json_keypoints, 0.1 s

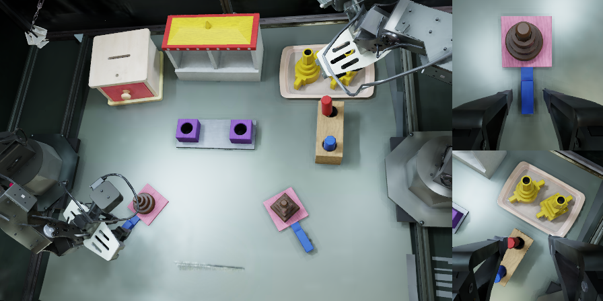R 165 -267 221, 37 21 -90, 49 -87 -1, 44. L -131 212 37, 27 -21 -94, -59 -81 1, 37. Camera -241 -192 854, 33 20 -92, 7 -98 -18
{"right": {"points": [120.6, -292.6, 329.8, 149.3, -239.1, 221.5, 180.3, -294.6, 221.0]}, "left": {"points": [-163.3, 237.5, 150.1, -147.9, 189.1, 37.7, -114.0, 235.1, 37.1]}}

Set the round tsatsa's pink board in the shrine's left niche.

{"right": {"points": [120.6, -292.5, 329.9, 149.2, -239.0, 221.5, 180.4, -294.7, 221.0]}, "left": {"points": [-163.7, 236.9, 139.0, -147.6, 189.6, 26.4, -114.2, 234.7, 26.2]}}
